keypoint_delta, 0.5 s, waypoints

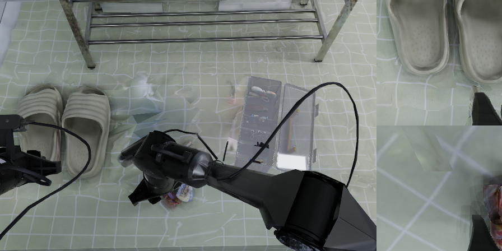R -57 740 207, 2 100 -1, 81 -1 58, 27. L -288 594 226, -1 86 50, 100 -1 2, 20. Camera 761, 0 89 45, 100 0 0

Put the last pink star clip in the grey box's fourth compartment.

R502505502498501496506501501 L500500500496500500505500500
